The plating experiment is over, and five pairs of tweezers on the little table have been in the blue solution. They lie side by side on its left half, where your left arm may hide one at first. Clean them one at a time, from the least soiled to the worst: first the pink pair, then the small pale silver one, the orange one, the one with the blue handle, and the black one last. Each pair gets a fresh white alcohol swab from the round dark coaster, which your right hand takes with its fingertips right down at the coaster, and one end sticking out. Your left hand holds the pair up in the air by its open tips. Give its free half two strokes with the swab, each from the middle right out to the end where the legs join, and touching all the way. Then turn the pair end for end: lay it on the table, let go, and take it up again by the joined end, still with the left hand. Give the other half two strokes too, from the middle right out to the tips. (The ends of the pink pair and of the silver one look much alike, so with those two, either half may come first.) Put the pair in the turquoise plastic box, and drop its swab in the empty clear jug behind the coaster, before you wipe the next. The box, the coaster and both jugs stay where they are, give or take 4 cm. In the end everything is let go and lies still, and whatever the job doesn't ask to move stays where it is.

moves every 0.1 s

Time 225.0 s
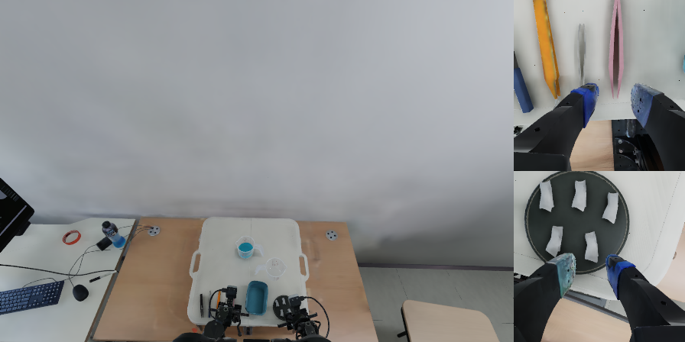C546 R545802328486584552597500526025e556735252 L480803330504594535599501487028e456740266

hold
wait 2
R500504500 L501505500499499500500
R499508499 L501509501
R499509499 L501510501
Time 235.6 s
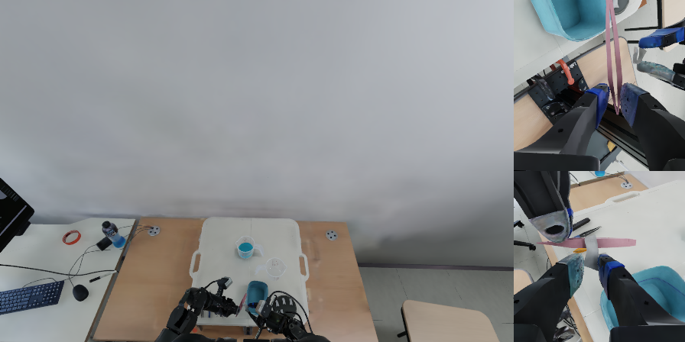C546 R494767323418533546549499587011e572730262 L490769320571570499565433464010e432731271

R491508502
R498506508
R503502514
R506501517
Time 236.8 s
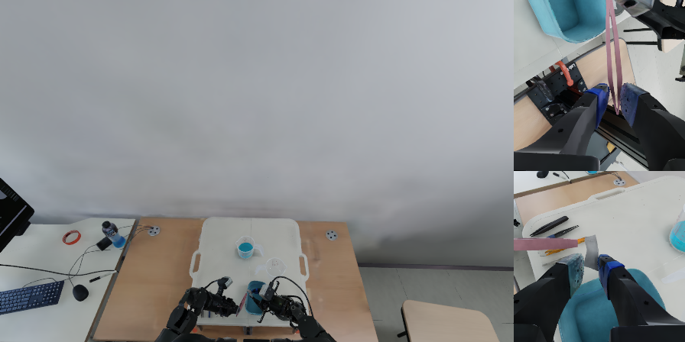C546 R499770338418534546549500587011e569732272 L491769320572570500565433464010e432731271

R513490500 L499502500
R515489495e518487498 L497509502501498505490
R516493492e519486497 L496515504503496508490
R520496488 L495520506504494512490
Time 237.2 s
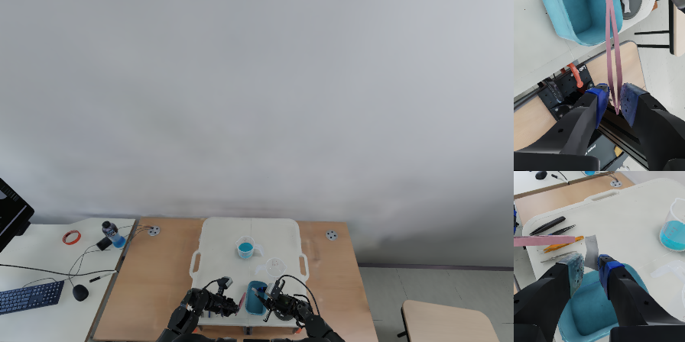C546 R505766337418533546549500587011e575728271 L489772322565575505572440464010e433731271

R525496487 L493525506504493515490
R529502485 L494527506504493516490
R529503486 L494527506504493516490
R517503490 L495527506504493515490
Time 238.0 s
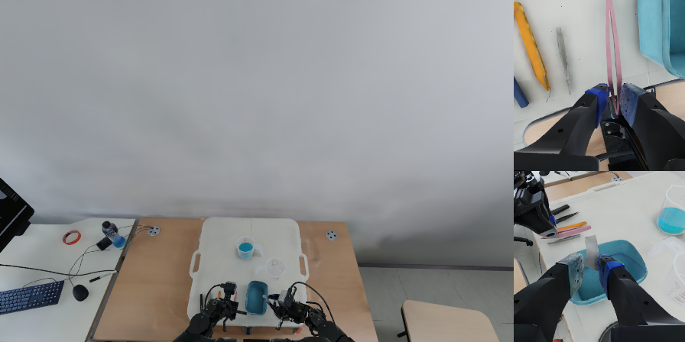C546 R515766331418534545548500588011e582721268 L483794329522593528596485476010e441736271

R502499501 L494526507505493515490
L497518503503496509490
L498515501501498504490
L496515503501498503490
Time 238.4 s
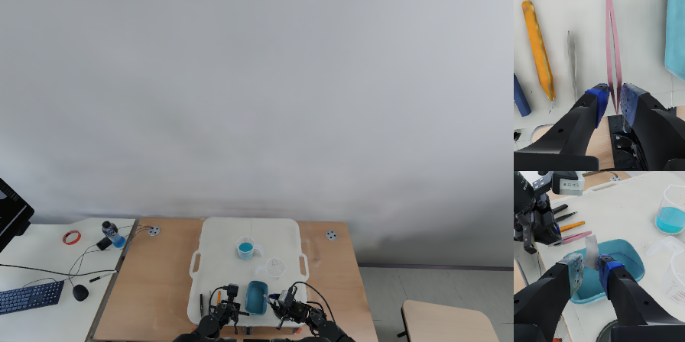C546 R515766332418534546549500587011e582721268 L482800331511594533598496481010e446737272

L497516501
L498513501
L498510501
L498508501500500502490
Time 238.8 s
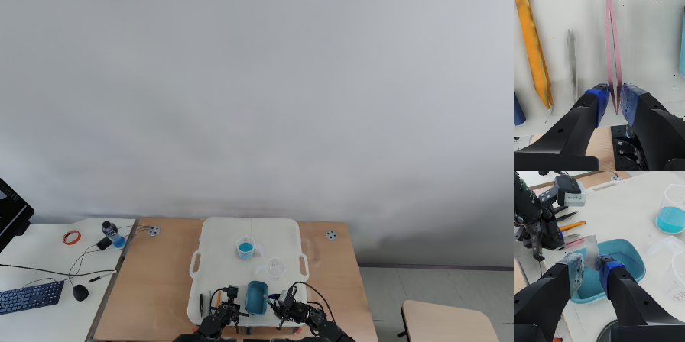C546 R515766331418534546549500587011e583721268 L481806331508594533598498482010e448738273

Re503496504 L498508501
Re503496505 L499508501
L498508501
L498506501
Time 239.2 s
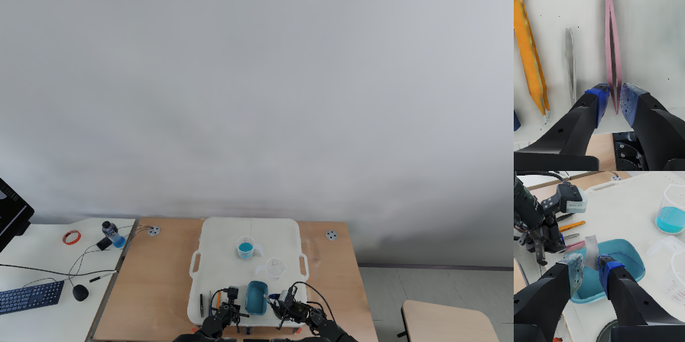C546 R516766331418534546549500587011e583720269 L481809331507594533598499482010e449739273

L498503501
L498501501e504501498
Le504501497
L498501499
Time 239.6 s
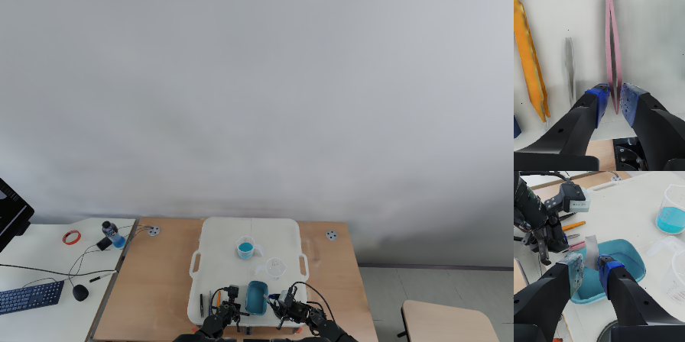C546 R515766331418534546549500587011e583720269 L482808333508594535598499482010e450739273

L498502497
L499502498
hold
hold
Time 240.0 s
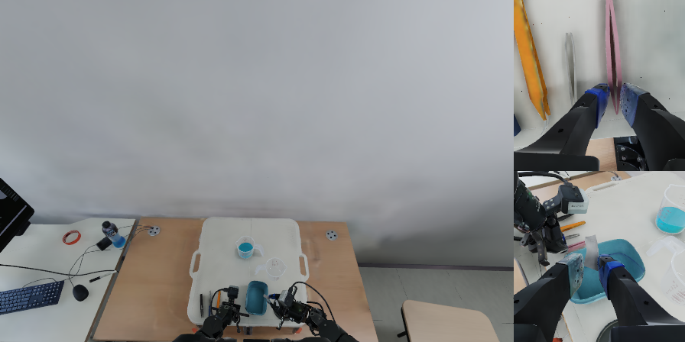C546 R515766331418534546549500587011e583720269 L481809332507594534598499482010e450739273

hold
hold
L500500500500500501516
L500500500500500500516
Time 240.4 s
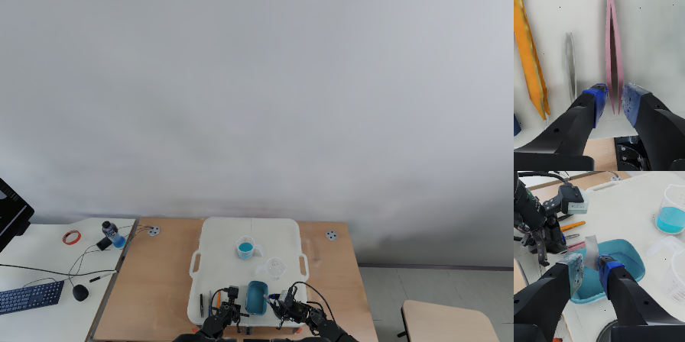C546 R515766331418534546549500587011e583720269 L481809332507594534598500481018e451739273

L500500500500499500512
hold
hold
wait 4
L500493503
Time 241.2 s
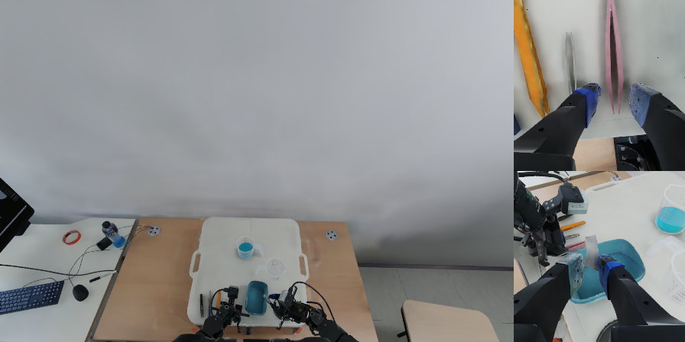C546 R515766331418534546549500587011e583720269 L481809332506594533598500482025e451739273

L501487506500499500500
L501484517502496500500
L499486525502493500500
L500491530502493500500
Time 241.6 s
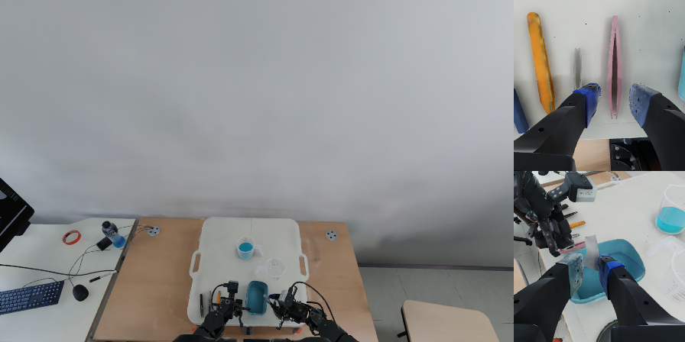C546 R515766331418534546549500587011e583720269 L481805337504594534599499489025e452739276

L501497526501494500500
L500500521500495500500
L500499514501497500500
L500502510501498500500
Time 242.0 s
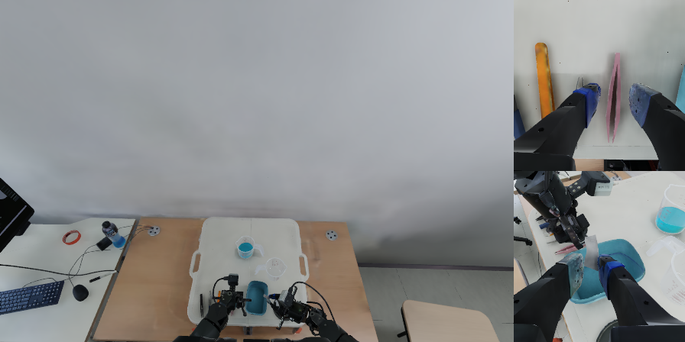C546 R515766331418534546549500587011e583720269 L481805343502594534600500495025e455739281

L500505508501498500500
L500505508
L501504508500498500500
L501504506
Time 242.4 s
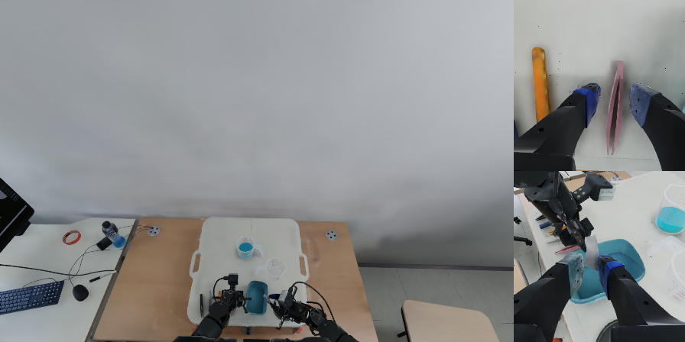C546 R515766331418534546549500587011e583720269 L481808345500594533600500497025e457739283

L501504505
L500506503
L500503504
L500501502
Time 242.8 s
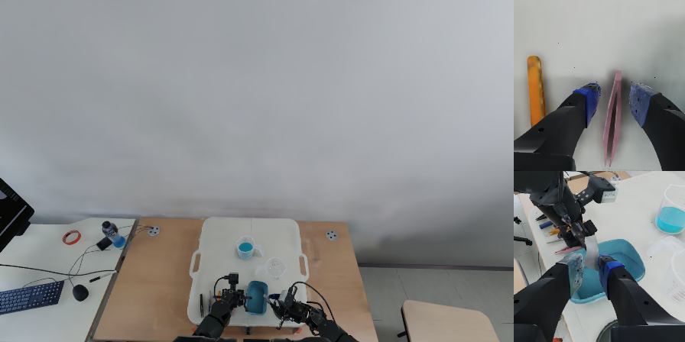C546 R515766331418534546549500587011e583720269 L482809346501594535600500498025e459739284

hold
hold
hold
L499500500500501500475
L499500499500501500475
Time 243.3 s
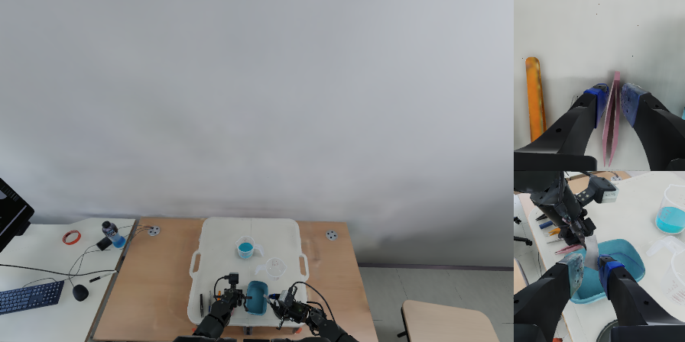C546 R515766331418534546549500587011e583720269 L482809346501594535600500498012e459739284

L500500500500500500489
L500499501500500500494
L500499500500500500494
L500500499500500500494
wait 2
L501490501500501498494
L503480501499502497494
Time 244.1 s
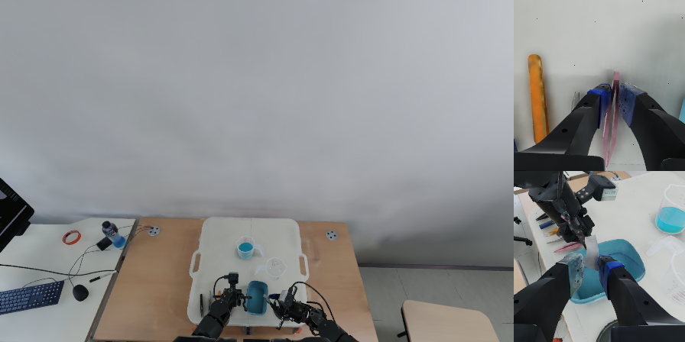C546 R515766331418534546549500587011e583720269 L482807346503594533600498497007e457739284

L511471503499506491494
L517468502498509485494
L517467503498510484494
L517468504498510485494
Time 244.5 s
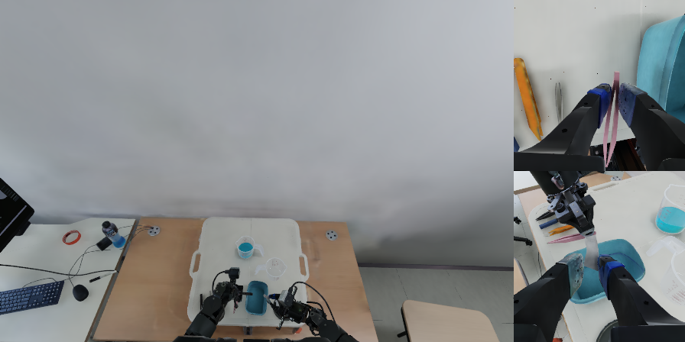C546 R515766331418534546549500587011e583720269 L488797345522594527597481487007e453738284

L518469505498510484494
L517468507499509484494
R490497504 L516469506498509485494
R480495508 L517470506498509485494
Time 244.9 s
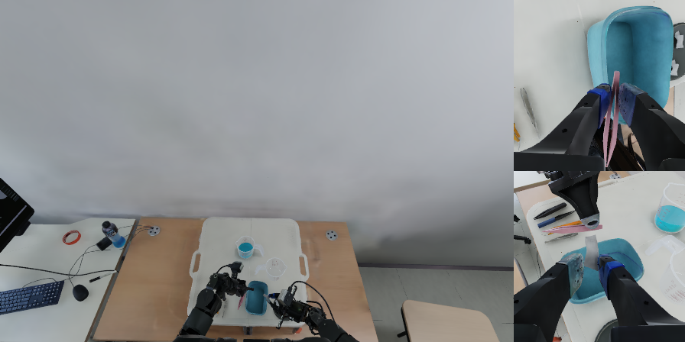C546 R514766333418535546549500587011e583721270 L497784345549586515586456473007e451736287

R470490510 L516470507498509485494
R469490510 L515472505498508485494
R479492507 L509482505499505491494
R488498504 L508485504499504493494e495494511
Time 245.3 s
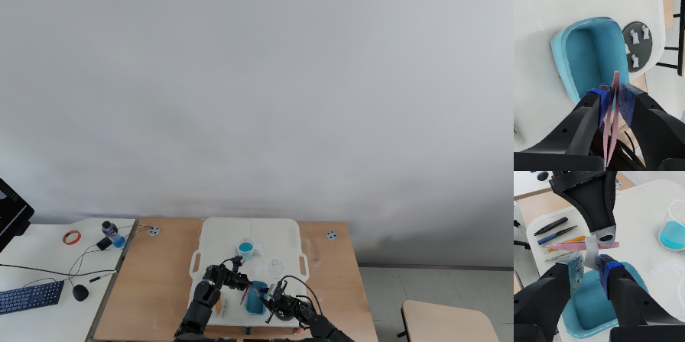C546 R506764336418534546549500587011e579725273 L501775346562578507575443467007e451735291

R492504502 L511484502498505491494e494493512
R493506502 L508486503499505493494
R495506502 L506489503500504494494
R497504502 L504493502500503497494
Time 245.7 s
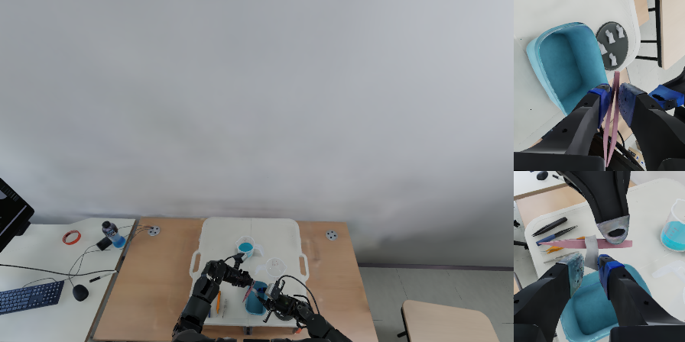C546 R504766337418534546549500587011e577727274 L504770346571570500566434464007e450733295

R496504501 L502497502
R494505502 L502498502e493496504
R494506502 L502498501e492496503
R496504501
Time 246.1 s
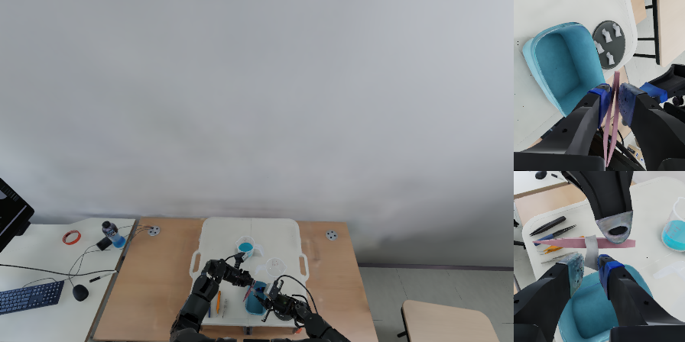C546 R502767338418534546549500587011e575728274 L505769346572570499565433464007e448732296

R496504501 L501499502
R495506501
R495505501 L501499501
R496504499
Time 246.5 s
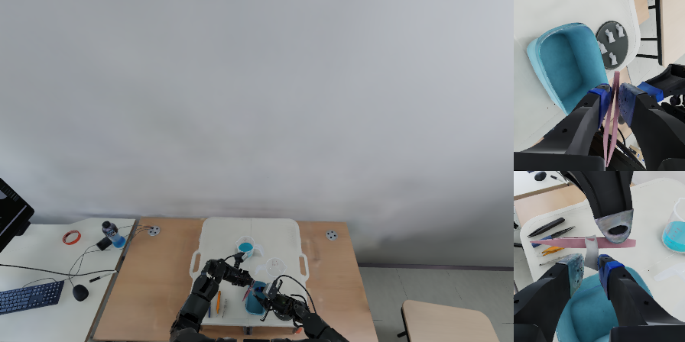C546 R501768339418533547549500587011e574729275 L504770346571571499566434464007e448732297

R497502499 L502498500
R498502498 L502498500
R498502498 L502498500
R498502498 L502499500
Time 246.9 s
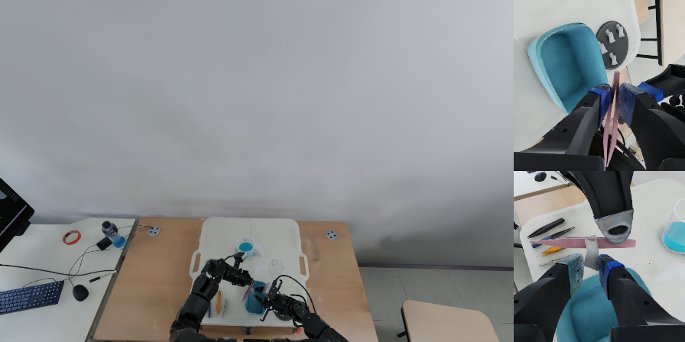C546 R501768339418533547549500587011e574729275 L504769346571571499566434464007e448732297

R498502498 L502499500
R498502498
R498502499 L502499500
R499502499 L502499499
R499501499 L502498499
R499501498 L502498499
R499501498 L502498499
L502499499
R497501491 L502499499
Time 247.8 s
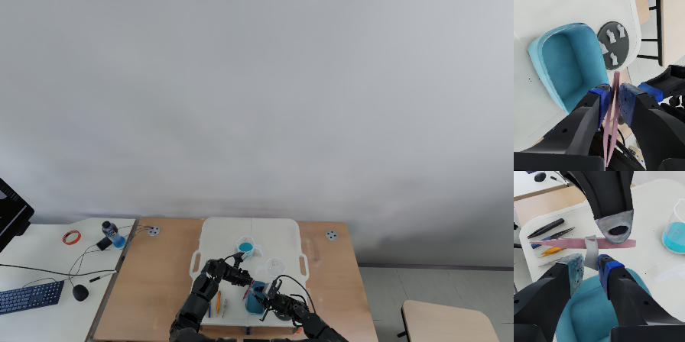C546 R501768339418533547550499587011e574729275 L504770347570571500566434465007e448732297

R495500484 L502499499
R493501479 L502499499
R492504478
R491506479498498499490
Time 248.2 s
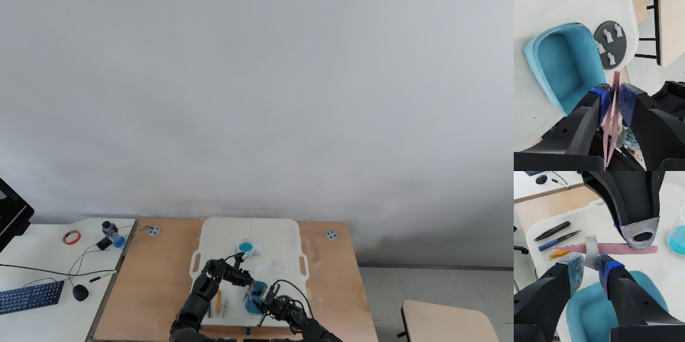C546 R498767334418531548550498586011e574729272 L505769346571570499565433464007e448732297

R491507479498499498490
R489507478497498499490
R488507477497498500490
R491505482
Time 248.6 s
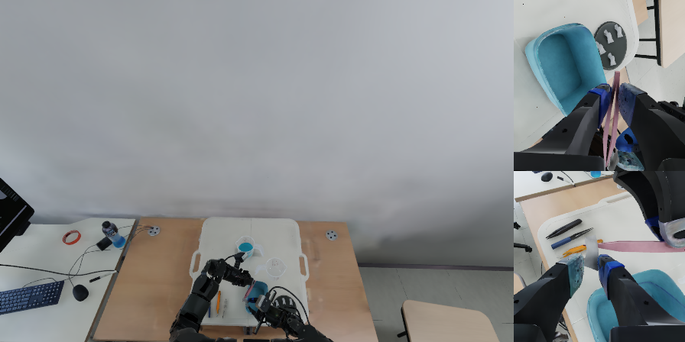C546 R494769328418532547549499587011e573730270 L505769346571570499565433464007e448732297

R491504481
R499497485
R506489490 L495504501
R516487508 L495504501
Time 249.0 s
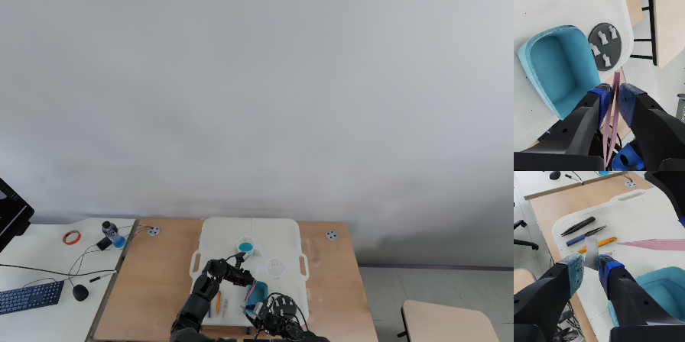C546 R493768322417534545548501588011e574729267 L506768346573569499564432464007e448732297

R522490523 L496503500
R518492523 L497502500e494498501
R517495527 L498501500e495498501
R518498531
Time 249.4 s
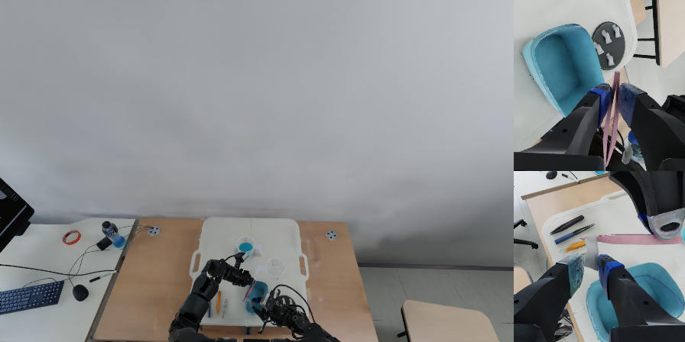C546 R499767330417535544547502588011e576727270 L505769346572570499565433464007e448731297

R514497525
R506498517
R501501512
R497504511
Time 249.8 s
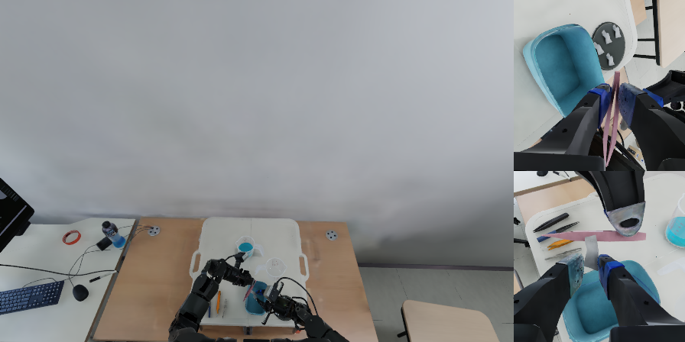C546 R502768336418535546549500587011e576728273 L505769346571570499565433464007e447731297

R493504508
R492502498
R493500490 L503499499
R492499485 L504498499
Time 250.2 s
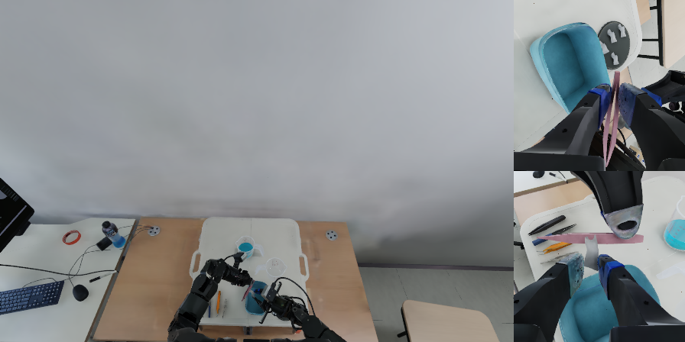C546 R500769337419534548550499587011e574729274 L504770346570571499566434464007e447731297

R490499481 L504498499
R490501481 L503498500
R490504481 L502498501
R488505479 L502498501
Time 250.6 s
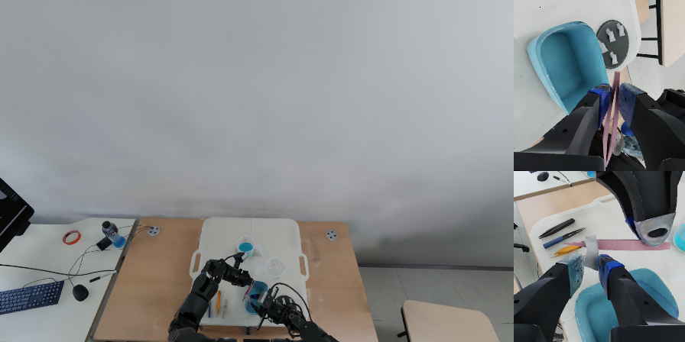C546 R496769331418532548550498587011e573729271 L504770346571571499566434464007e447731297

R488505480 L501498500
R490504481 L501499500
R491503481
R499497485e502498487
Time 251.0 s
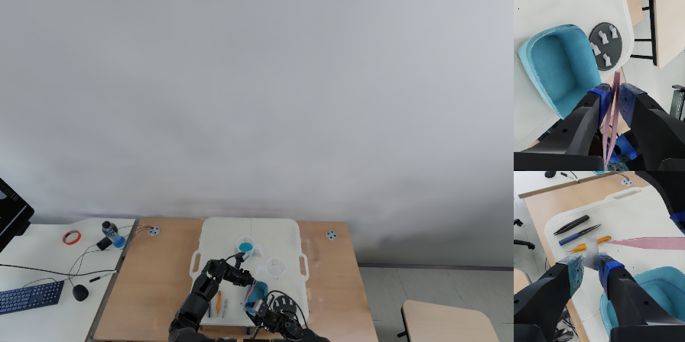C546 R492770324418534546548500587011e573730268 L506768346573568499564432464007e447731297

R506488489e508493488 L495504501
R513491505500503500490 L496508502504495508494
R518499516499505498490 L499511502507491513494
R522502526499507498490 L505512497507491513494
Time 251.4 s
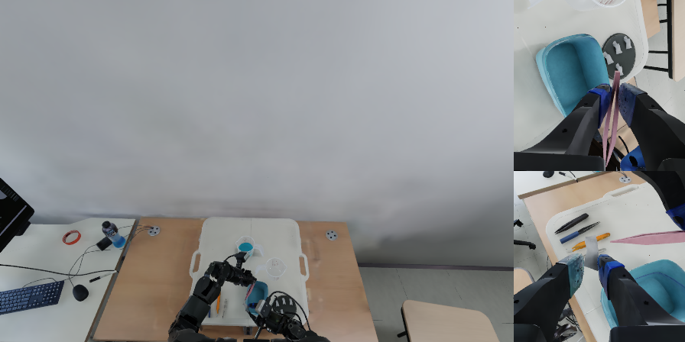C546 R495769324419535547551501586011e574729266 L506769348566575509572440465007e447732296

R525503531499507498490 L505513496507492513494
R520502525499506498490 L505508497505495508494
R520502525500506498490 L505508497504495508494
R523502528499507498490 L502511499506492512494
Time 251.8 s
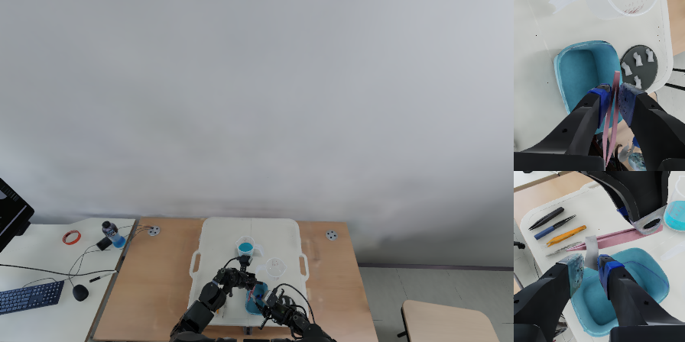C546 R504771334425539553559502581011e575728269 L506773349550583525586458470007e449734293

R521501525500506498490 L505509496504495509494
R520500525500506498490 L505509496504495509494
R523502528499507498490 L502510500507491512494
R520500526500506498490 L505509496504494508494
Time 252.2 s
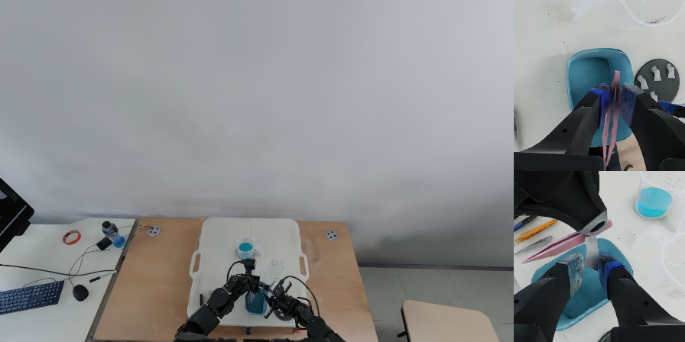C546 R512773343431543558565502576011e575728272 L508776349535586536593472476007e453735292

R519500526500506498490 L505510495504495508494
R521501529499507499490 L500511499507492512494
R518499525500506499490 L503510496504495509494e519506490
R519499525500506499490 L503511496503495510494e523507488
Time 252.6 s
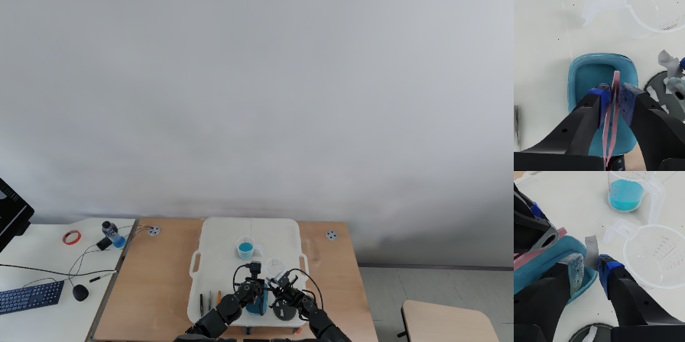C546 R519775352437546562571501570011e574729275 L509778350519586548598487483007e458737290

R521501528499507499490 L501512497504491511494
R516499522500506499490e494503507 L502510495502494507494
R506496510 L501507495
R500496503 L498504498
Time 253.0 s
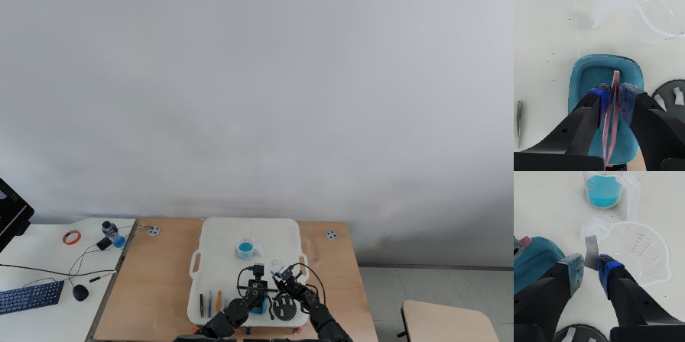C546 R524775358442549565575500566011e573729278 L510780350510585552599495490007e463738288

R500496502 L498504497
R500497502 L497504497
R500496502 L498504497
R500497501 L499503498
L499502499
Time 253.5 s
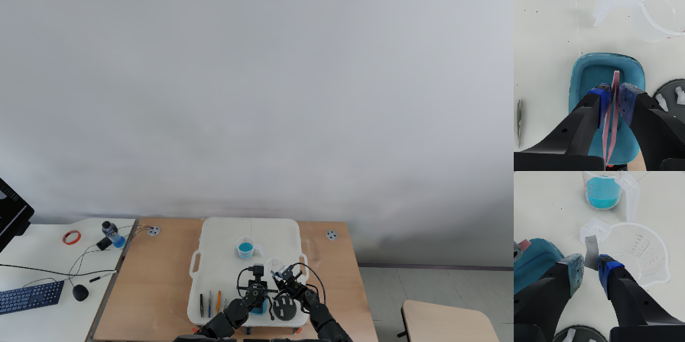C546 R524775359442548566575500566011e573729278 L509781350509585552599495490007e463738288

hold
hold
R508500508499498499490
R515502515498496498490
R521505522498496496490 L500510500
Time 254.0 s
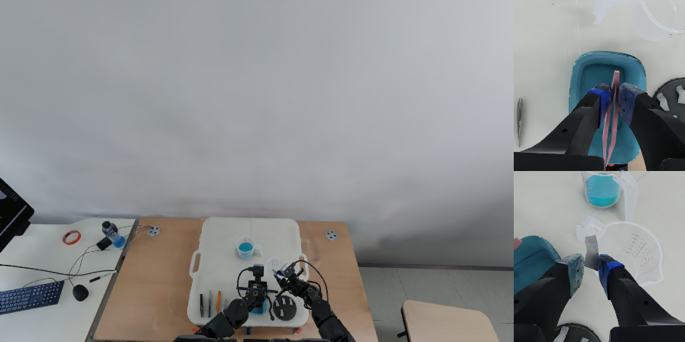C546 R527776362439550562572502569011e572729281 L509782350509585552599496489007e464738287

R520507523498495495490 L500519500e514504486
R511512520498495495490 L500529498500499501494e518504485
R504513516498496496490 L500530498500497501494
R500512511497496497490 L498527498
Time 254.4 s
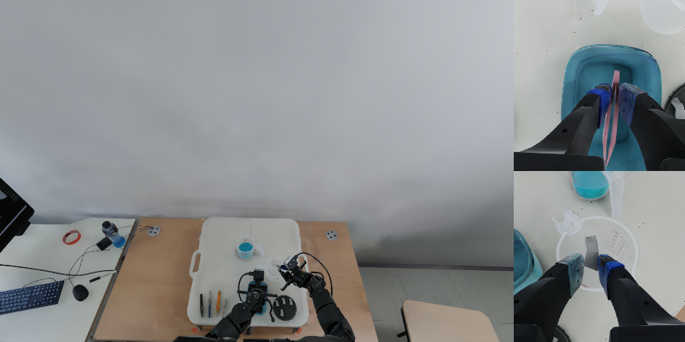C546 R531780368438554556567501574011e570727290 L509792349507585553599498490007e469739284

R501507507498497497490e498492517 L499515499
R499506505499498498490e499492514 L499512500
R499508503499498497490 L500512502500499501494
R501509503499499497490 L499512501
